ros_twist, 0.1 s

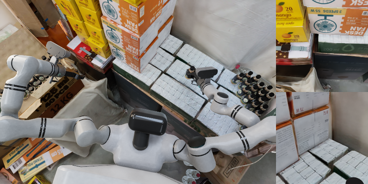R 475 -226 184, 77 26 -58, 32 -95 0, 41. L 274 376 300, 41 -19 -89, -38 -92 2, 44. Camera -85 -4 1073, 38 7 -92, 19 -98 0

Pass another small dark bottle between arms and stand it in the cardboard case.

right_twist: {linear: {x: -0.050, y: 0.128, z: 0.038}, angular: {x: -0.03, y: 0.00, z: 0.64}}
right_gripper: {position: 0.000}
left_twist: {linear: {x: 0.036, y: -0.142, z: 0.017}, angular: {x: 0.01, y: -0.01, z: -0.67}}
left_gripper: {position: 0.045}
